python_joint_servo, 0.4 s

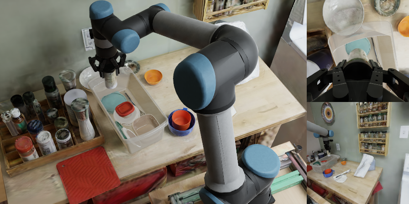R joints -162 -70 89 -110 -90 24, 548 315 196, 0 0 -100, -11 -99 0, 45. Camera -400 508 1201, 58 -23 -78, -36 -93 0
arm.servo_j([-2.834, -1.217, 1.559, -1.912, -1.568, 0.419])
arm.gripper.move(0.045)

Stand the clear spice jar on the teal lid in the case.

arm.servo_j([-2.835, -1.200, 1.599, -1.970, -1.568, 0.419])
arm.gripper.move(0.005)
